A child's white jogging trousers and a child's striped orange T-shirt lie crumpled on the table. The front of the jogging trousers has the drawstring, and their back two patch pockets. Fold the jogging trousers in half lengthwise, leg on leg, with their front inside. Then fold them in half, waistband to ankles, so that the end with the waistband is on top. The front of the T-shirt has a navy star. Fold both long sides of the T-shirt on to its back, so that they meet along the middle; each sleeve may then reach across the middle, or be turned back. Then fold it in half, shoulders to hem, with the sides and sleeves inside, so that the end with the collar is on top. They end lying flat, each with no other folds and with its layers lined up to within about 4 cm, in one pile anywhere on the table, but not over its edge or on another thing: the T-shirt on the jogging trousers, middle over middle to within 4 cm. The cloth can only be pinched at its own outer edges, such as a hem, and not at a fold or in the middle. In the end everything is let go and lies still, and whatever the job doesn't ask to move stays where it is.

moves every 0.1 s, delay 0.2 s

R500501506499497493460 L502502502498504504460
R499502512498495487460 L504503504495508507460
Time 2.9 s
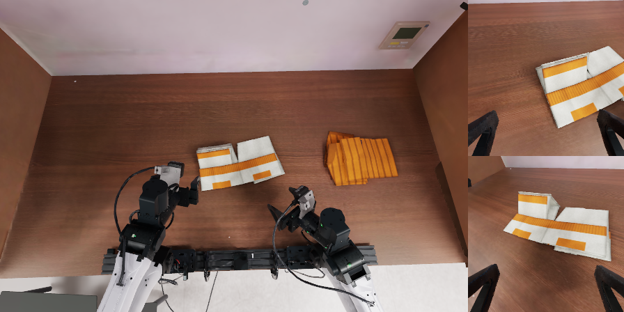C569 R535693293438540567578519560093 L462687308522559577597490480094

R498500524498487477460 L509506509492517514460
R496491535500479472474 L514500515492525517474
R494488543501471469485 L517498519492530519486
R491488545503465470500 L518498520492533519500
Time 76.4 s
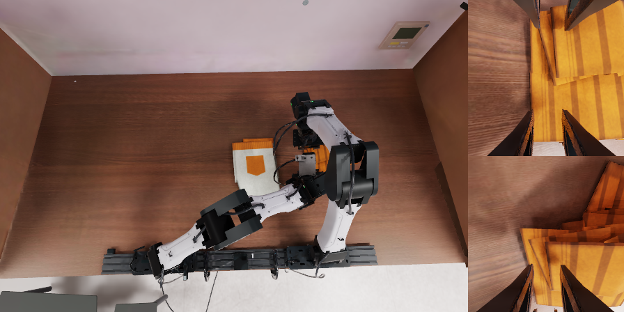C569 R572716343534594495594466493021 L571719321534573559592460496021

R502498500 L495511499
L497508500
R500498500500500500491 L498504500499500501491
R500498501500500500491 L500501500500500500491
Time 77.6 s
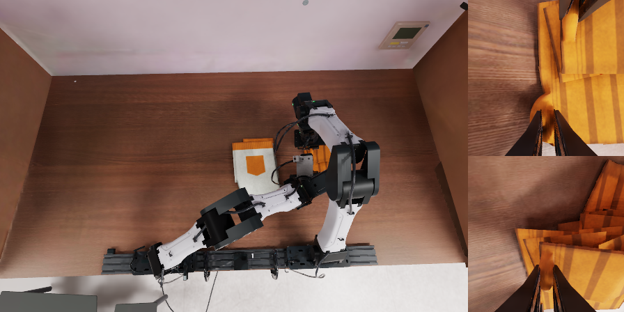C569 R573716343534594494594466493012 L569722320534575557592461497011

R500499500500500500489 L500500500500500500490
hold
R499499502
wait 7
R499492500500502507490 L498490499500502499490
R498484501500504514490 L496481499501504498490
R496469502501508526490 L492462499501508495490
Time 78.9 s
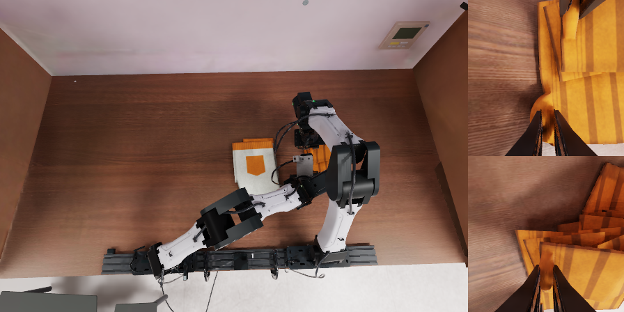C569 R573715343533594495594466493012 L569722320534575557592461497011

R491458503502511536490 L491443499501511492490
R487449504504512543490 L493426500502514489490
R482443506506513547490 L497415501504515487490
R480440505510513542490 L496415500506518495490
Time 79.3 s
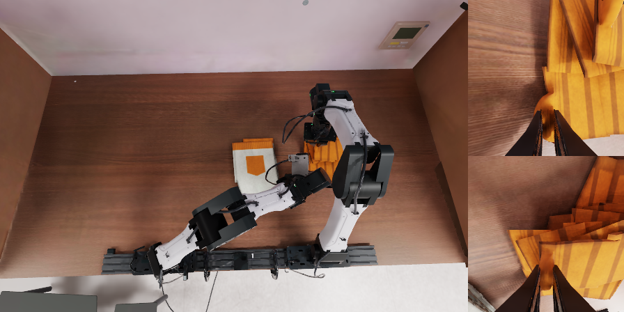C569 R576705343507599489598490481012 L564716320540575553590458492011

R480439505513515536490 L493420499508521503490
R482437501514516530490 L492421500511523510490
R486432500514518527490 L496412504515525510490
R489430499514520525490 L496404506517525510490
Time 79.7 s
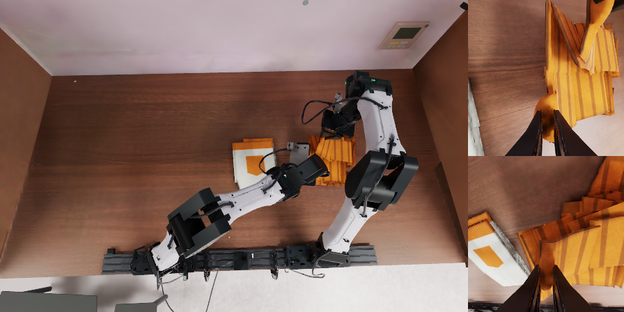C569 R575690344473596498590525465012 L559699320543577547590463477011

R491430499514521524490 L494402507518526511490
R491431497513521523490 L493404508518526511490
R491431496513521523490 L491407508518526512490
R491432496513520522490 L491415510522524514490
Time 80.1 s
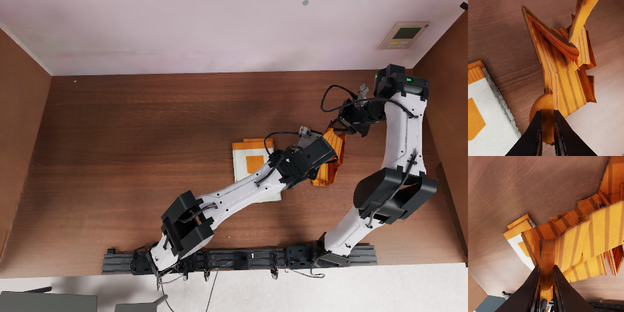C569 R576671344457588518575546452012 L555677321540580545587483453011

R490432495513519521490 L492427512526523517490
R489434495514518520490 L491439515530521522490
R489435494514517519490 L489442517535519525490
R490435494515517518490 L488439518540518525490
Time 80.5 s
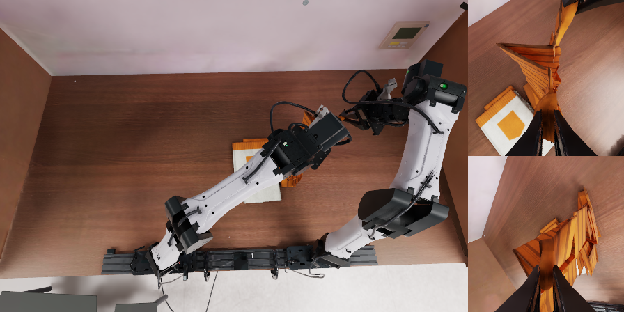C569 R577653343450578538555562445012 L552653324538577551574508434011

R490436494514517518490 L485437516542518525490
R490437493514516518490 L484435513541518527490
R490438492513516518490 L478431510540517529490
R490439491512516518490 L475420508540516529490
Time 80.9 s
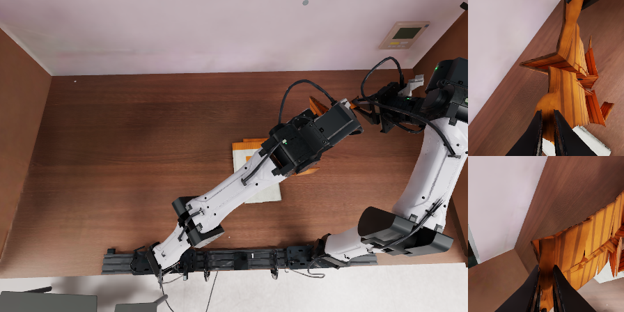C569 R577635343452564560537576447012 L550641332532563571555548432011

R490440489512515518490 L473413505540515528490
R491449489510513517490 L474422502535513524490
R491459489507510515490 L475433500529510521490
R492476491503505512490 L478454495518506516490
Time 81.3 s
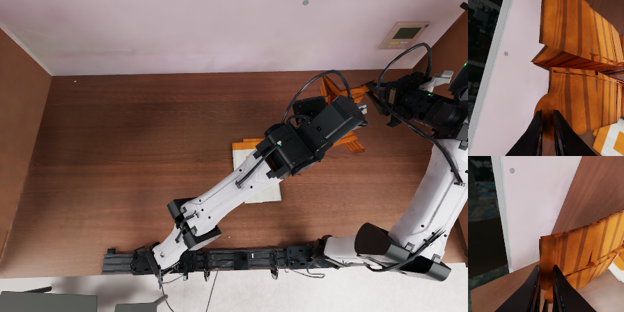C569 R577618342458549577520587455012 L548624338532542585528581449011

R493488494501502509490 L482470495511503510490
R494492496501499505490 L486477495507501504490
R494493496502498504490 L486478495505500500490
R494493495502498503490 L485475494504499498490
